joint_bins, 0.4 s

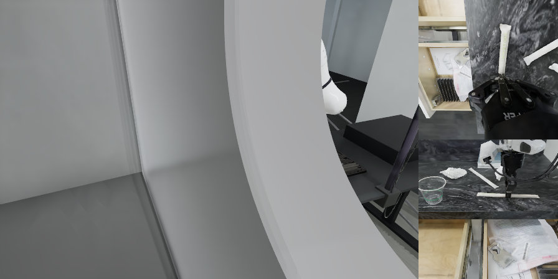R joints 17 30 -17 -110 12 138 79, 628 9 15, 0 0 -100, 100 5 0, 5. Camera 842 876 685, -30 -82 -49, -94 35 0

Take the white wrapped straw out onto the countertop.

129 128 128 127 127 129 129 168
